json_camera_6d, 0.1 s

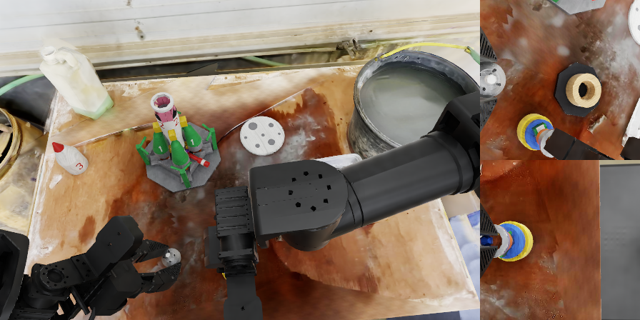R -14 197 615, 0 44 90, -100 8 -3, 11. L -139 191 600, 37 9 92, 65 69 -33, 35. Camera 761, 0 -44 -90
{"right": {"position": [-0.014, 0.197, 0.615], "rotation": [0.085, 0.895, -0.437, -0.996, 0.078, -0.034], "gripper": 0.011}, "left": {"position": [-0.139, 0.191, 0.600], "rotation": [0.665, -0.721, -0.195, 0.649, 0.686, -0.328], "gripper": 0.035}}

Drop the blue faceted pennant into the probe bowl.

{"right": {"position": [-0.014, 0.197, 0.615], "rotation": [0.077, 0.896, -0.437, -0.997, 0.070, -0.030], "gripper": 0.026}, "left": {"position": [-0.139, 0.191, 0.601], "rotation": [0.665, -0.721, -0.195, 0.648, 0.687, -0.329], "gripper": 0.000}}
